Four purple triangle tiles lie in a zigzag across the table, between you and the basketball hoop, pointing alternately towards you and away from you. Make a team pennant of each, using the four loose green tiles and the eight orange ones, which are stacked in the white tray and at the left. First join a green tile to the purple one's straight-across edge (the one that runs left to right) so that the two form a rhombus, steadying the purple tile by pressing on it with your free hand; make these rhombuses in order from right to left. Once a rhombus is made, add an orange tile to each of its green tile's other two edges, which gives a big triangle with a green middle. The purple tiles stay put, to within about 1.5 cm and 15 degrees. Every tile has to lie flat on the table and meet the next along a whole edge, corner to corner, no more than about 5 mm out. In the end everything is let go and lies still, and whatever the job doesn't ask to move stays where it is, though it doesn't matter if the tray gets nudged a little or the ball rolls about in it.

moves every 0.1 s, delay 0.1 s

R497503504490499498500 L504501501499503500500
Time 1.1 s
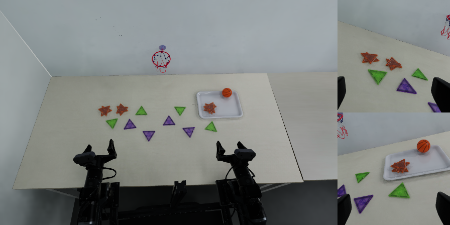C561 R572714329487531594597522507100 L427713325492527596596476514100

R494505508481497496500 L509503502498505501500
R488509518469494492500 L520506505494512502488
R482511526462491489500 L528509508491517503488
R475517537459488486494 L541510511487523505484
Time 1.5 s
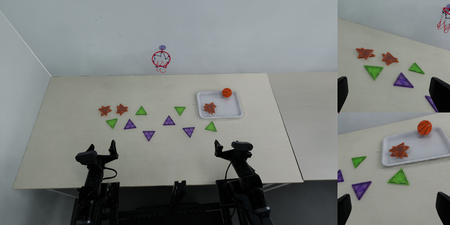C561 R569717332485554583598519505100 L430715326499532595597478508092

R471521543459487485494 L548509513486526506490
R467525550463486485493 L557510516485529509485
R464527554466485485500 L563512518485531510489
R461529557471484487495 L569514520488531512485
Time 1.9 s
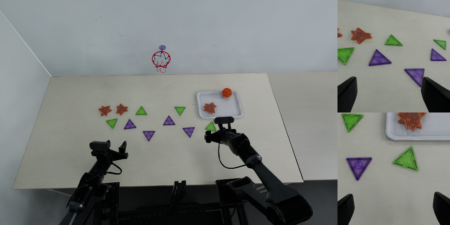C561 R559724346489587549599505513092 L446721330523551583597483483072

R459530559474485489500 L573516521491531512490
R459530559478485491500 L577518522496528512485
R459530559481485493500 L579519522500527512489
R461529556486486495494 L581519523505524511485
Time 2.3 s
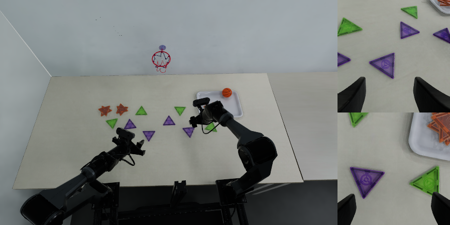C561 R545734366495598521596499528089 L469728337540566563588492452053

R462528553489487496494 L581520523508521510490
R466526547492488497494 L578518524511517509485
R469524543494489498500 L576519524513514507490
R475523534496491499500 L571518523514512506485
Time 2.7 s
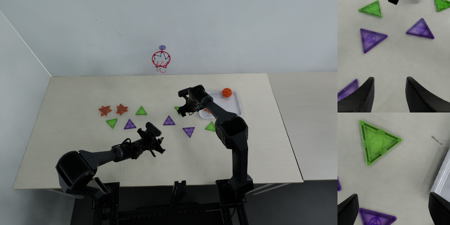C561 R532743384497599510591498541081 L495736345547569556573506432034

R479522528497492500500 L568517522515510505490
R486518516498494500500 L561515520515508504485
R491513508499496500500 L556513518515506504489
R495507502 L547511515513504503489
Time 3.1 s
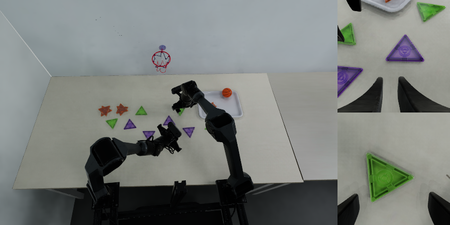C561 R526751393497600507588499547081 L516743353549564559563521425015

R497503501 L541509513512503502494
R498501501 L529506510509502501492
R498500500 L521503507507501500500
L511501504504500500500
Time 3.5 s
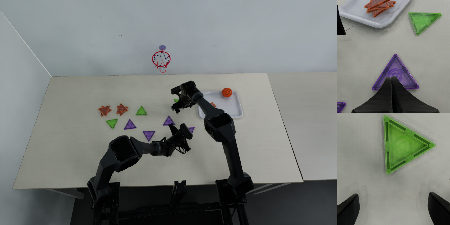C561 R525752394497600507588499547081 L529747357550558564559531426000

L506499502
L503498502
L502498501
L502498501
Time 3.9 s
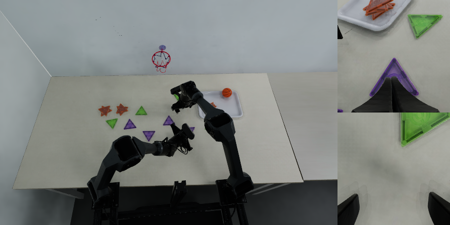C561 R525752394497600507588499548081 L530747357550558565559533426000

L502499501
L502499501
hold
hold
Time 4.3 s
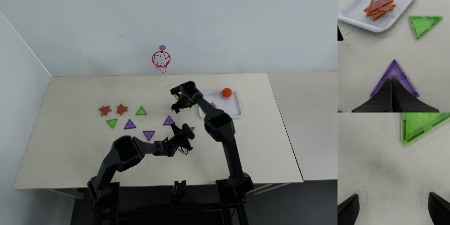C561 R525752394497600507588499548081 L530747358550557566559533427000

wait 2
R500500507501500501500 L500500498
R500500514503500502500 L501500496
R501500528507500504500 L501500492502499500500
R503500539510500506500 L501500490503498501500
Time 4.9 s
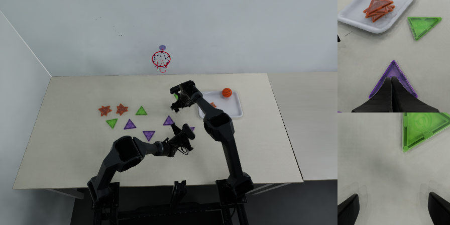C561 R523752396496600508587500549081 L531746357550556566559533427000

R506500548513501507500 L501501488503497502500
R507499552514501507500 L499503487503497503500
R506498544513501505500 L498504489502498503500
R505498535511500504500 L497503491502498502500
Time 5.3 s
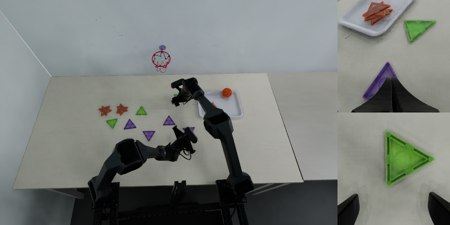C561 R523753409489598519587501549081 L533746354548554569561537430000

R503498522507500503500 L496504495
R503498514504500502500 L495504497
R503498508503501501500 L495504499
R504497506 L496504499
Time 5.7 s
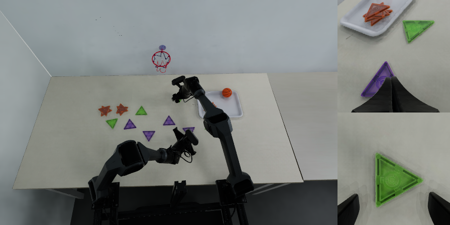C561 R523753414486596524586500550081 L533745352546553571562538431000

R504498505 L496504499
R504498505 L496504499
R504498504 L497504499
R503499503 L498502499
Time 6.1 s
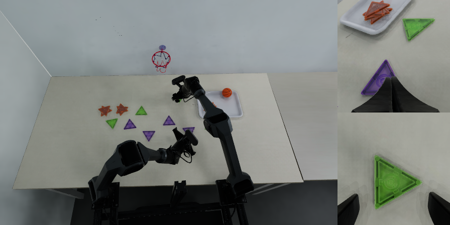C561 R523753415485596525587500550081 L532746352546553571561539431000

R502499501
hold
hold
hold
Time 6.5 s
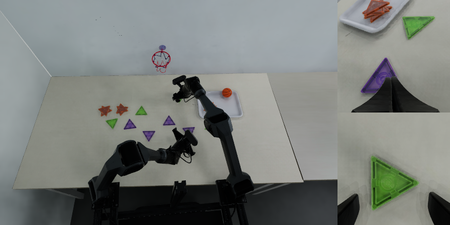C561 R524753416485596526587500549081 L532746352546554571561539431000

hold
hold
hold
hold
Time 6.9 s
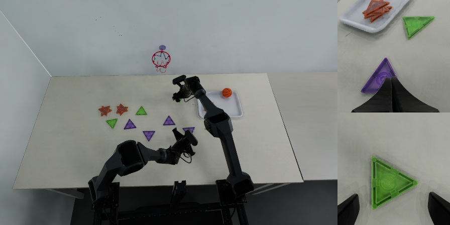C561 R524753416485595526587500549081 L532746352546554571561539431000

hold
R499502502 L501502502
R498504505 L502503503
R496508509 L504507507
R496514510 L507508510501500499500
R497517507498501500500 L509508512
R498517505 L510507514502500497500
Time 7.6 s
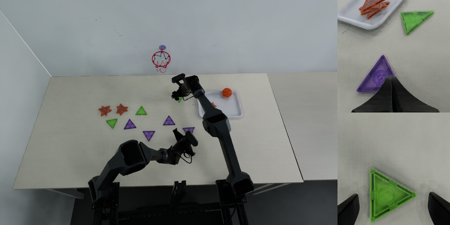C561 R522754420484595528587500550081 L533750353545555570560540431000

R499512501 L509505512502500497500
R499507499 L508503511501500497500
R500505497 L505500508501499497500
R500504498 L504497506
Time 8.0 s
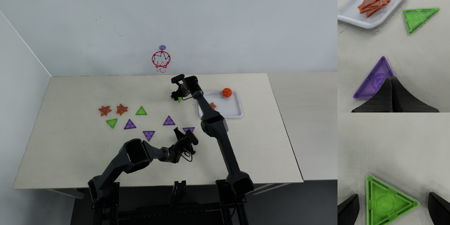C561 R522757421484595528587500549081 L534753356546553571561540431000

R500504497 L504496504
R500504497 L504496503
R500504497 L504496503
R500503498 L504496503
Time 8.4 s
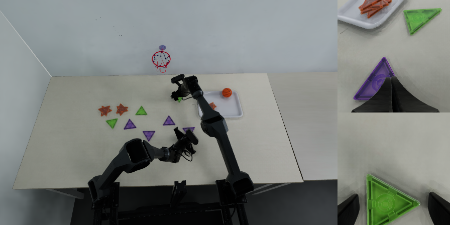C561 R522757421484595527587500549081 L534753356546553572561540432000

R500502499 L503497502
L501498502
hold
hold
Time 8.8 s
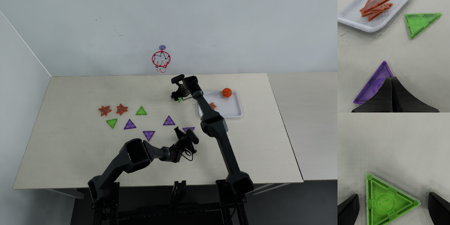C561 R522757421485595527587501549081 L535752357546552572562539432000

hold
hold
hold
R500501499501499500468 L500501499
R500501499501499500468 L500502499
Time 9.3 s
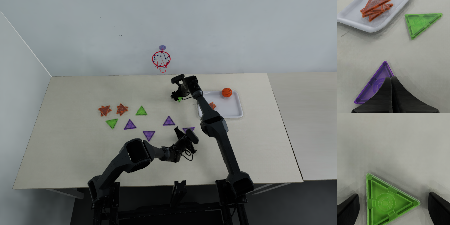C561 R522757421485595527587500549074 L535752357546552572562539432000

R499501500501500500479 L500504498499501501500
R498501501500500500489 L499505497
R499497501500500500494 L499506496497501502500
R500494500500500500494 L498508495497501502500
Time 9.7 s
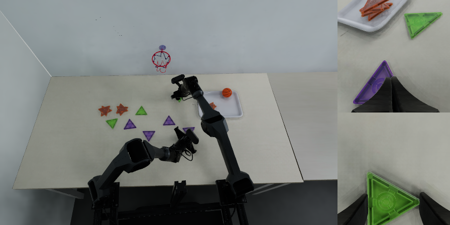C561 R522757421485595527587500549059 L535752357547552572562539432000

R501487497500501500495 L497509494496501502500
R501480495500502500505 L497510494496501502500
R504478482496511499500 L497510494496501502500
R507476471494520498500 L497509495497501503500
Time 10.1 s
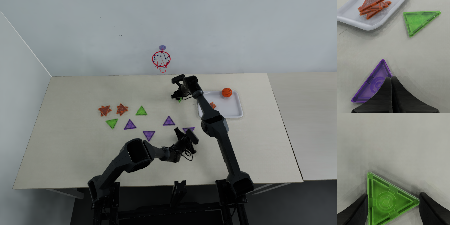C561 R523756419486596525588501547059 L535753356547553571562538431000

R510482455493531496500 L497508495497501503500
R510487446495537494500 L496508495498501502500
R512492439499540493500 L497507496498500502500
R513493436503541493500 L497506496498500502500
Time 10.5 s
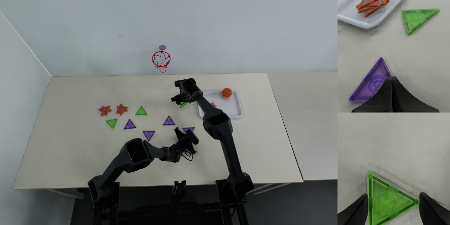C561 R527752403501598518599496516059 L535754356547554570561538431000

R513496438507538495500 L497505497
R513497441510535496500 L498505496
R510501452511527498500 L498504497
R508504461511521499500 L498504497
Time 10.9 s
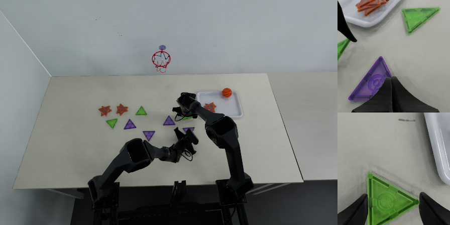C561 R533753381518597518596487474059 L535754356546554570561538431000

R504506478509512500500 L498504497
R501507490506506501500 L498504497
R499504499504502501500 L499504497
R499502502 L499503497
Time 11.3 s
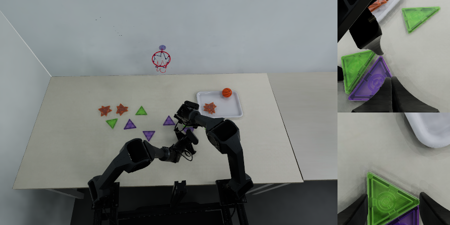C561 R535756372522595523591488459059 L535754356546554570561538431000

L499503498
L500503498
L500503498
L500502499
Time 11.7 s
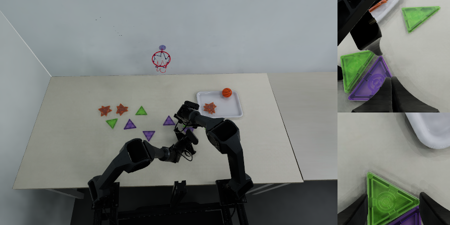C561 R534756373522595524591490459059 L534754356546554570561538431000

L500502499
hold
hold
hold
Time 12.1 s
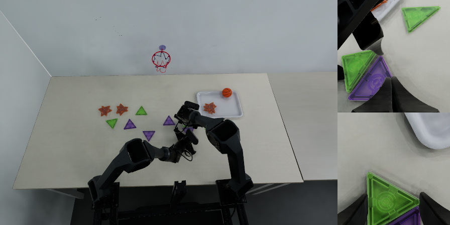C561 R535756373522595524591489459059 L534754356546554570561538431000

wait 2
R499499499
R499499498
R497499496
R496499495
R496500495
R496500496
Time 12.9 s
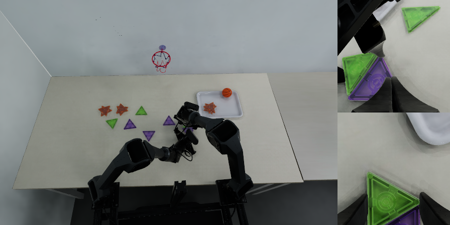C561 R534756371522594524591489459059 L534754356546554570561538431000

R497500497
R498499498
hold
hold
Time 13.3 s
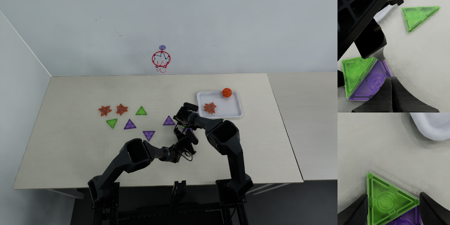C561 R533756371522594524591489459059 L534754356546554570561538431000

hold
R500499500500500501514
R500500500500500501508
R500498500500500500514 L500501500
R500496500500500500509 L500500501
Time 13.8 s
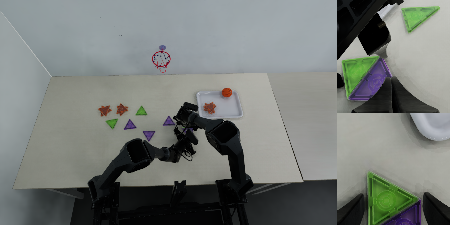C561 R533756371522594525591490459070 L534754356546554570561538431000

R501490500500500500506
R501484500 L500499502
R503483498 L501496503501500499500
R506484497499502499500 L502492504502500498500
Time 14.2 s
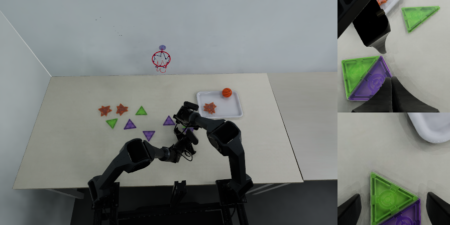C561 R533753371521594526591491459077 L534754356546554570561538431000

R520490494499506500500 L503488506504500498500
R535496490499509501500 L504485507505499497500
R553501485500515503500 L505478510507499496500
R564504483502519505500 L507472512508499494500
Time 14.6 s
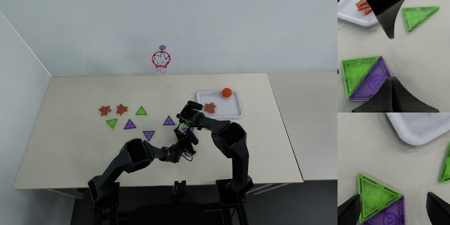C561 R540750368522594524589491455077 L534754356546554570561538431000

R562505485504520506500 L507468512509499494500
R558505487504520506500 L508464513509499493500
R540504492504514504500 L507463512509499493500
R525504496503509503500 L507460512508498493500
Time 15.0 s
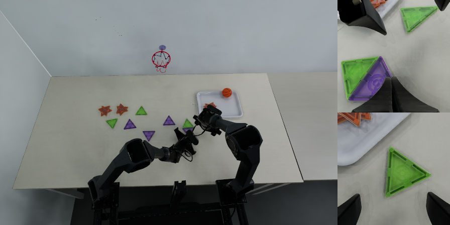C561 R559751363522595522577497437077 L535754356546554570560539430000

R512503500502505502500 L504461515505498494500
R506502502 L500464517502498495500
R503501502 L490468524494499497500
R503500501 L481470531487499498500
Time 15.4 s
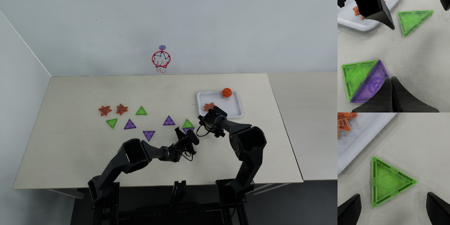C561 R563752363521595523574500433077 L535752355547557567558538428000

R503500501 L471470538480500497500
R503500501 L468470541476502496500
R502500501 L465470543473505492500
L463470544472508489500
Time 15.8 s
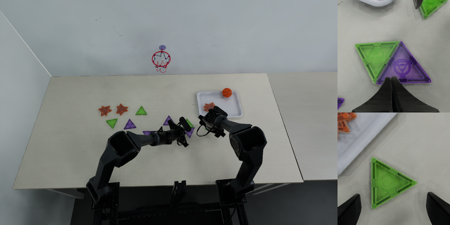C561 R563752363521595523573500432077 L524752361547576546556515418000

L463470544475512483500
L462472544476513479500
L463479540481514477500
L466483536485514476500
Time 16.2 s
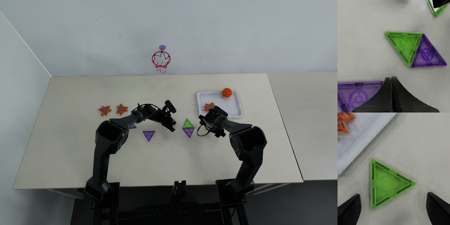C561 R564752363521595523573500432077 L510749371564576510544475414000

L473485532492511479500
L480487528497510482500
L488487522502505489500
L494488519505501494500
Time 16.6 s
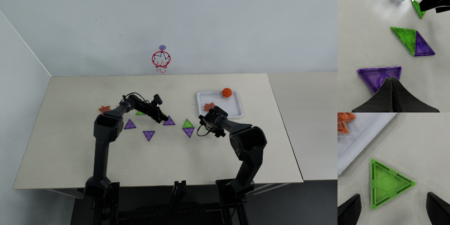C561 R564752363521595523573500432077 L501750377580560488524452416000

L497487518506498497500
L498486518507498498500
L498486518507497499500
L498486518507497499500
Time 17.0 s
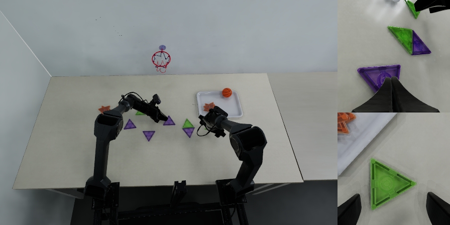C561 R564752363521595523573500432077 L501750377581556485520449416000

L497486518507497500500
L497486518507497500500
L498488515506497500500
L498491511505497500500
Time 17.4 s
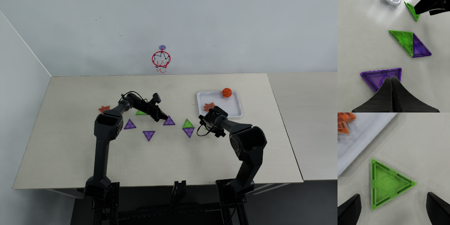C561 R564752363521595523573500432077 L501748378582556487520451415000

L499494508504498500500
L499497505
L500499502
L500500501
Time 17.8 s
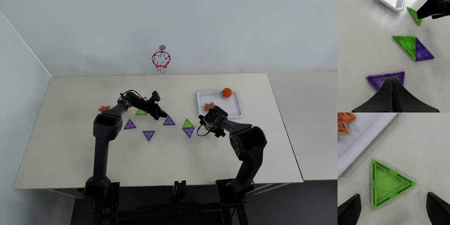C561 R564752363521595523573500432077 L501747381582557490521454414000

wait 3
R502503501 L502502500
R504505503 L503504500
R506510506 L506507500
R508514508 L509511500499499499500
